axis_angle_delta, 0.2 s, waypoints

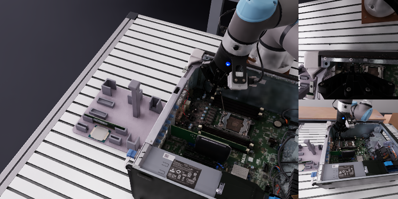R 286 -120 104, 0 -17 -99, 0 99 -17, 0. Camera 950 -21 828, -58 -27 -77, -41 91 0

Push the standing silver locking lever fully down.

position: -0.2 0.6 0.2; rotation: -0.21 0.82 0.53 0.1
